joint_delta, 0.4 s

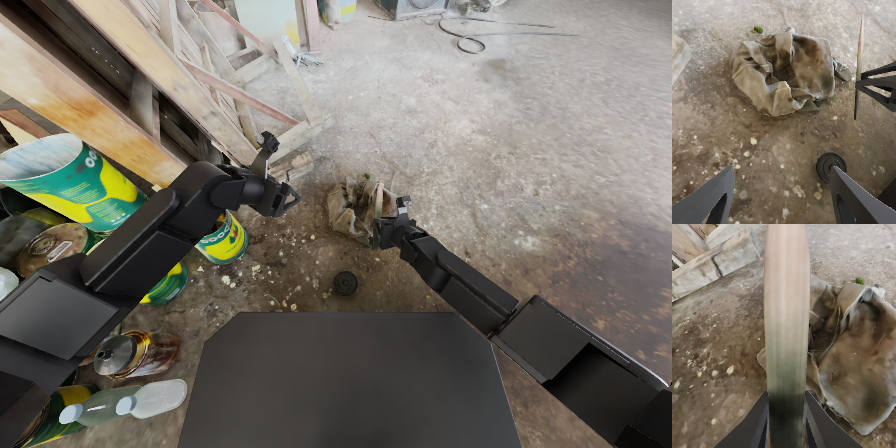R joints -10 24 43 -85 -41 -13 15, 551 -99 226, 76 41 -50, 35 -91 -22, 21. L joints 20 -37 -35 111 49 4 -59, 526 135 387, 48 -50 -72, -61 -78 13, 59. Torso joints 315. Base. Camera 217 26 785, 50 0 -86, 0 -100 0

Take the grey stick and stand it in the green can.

R499495537498551536442479 L528545474513500504474501 B500500500
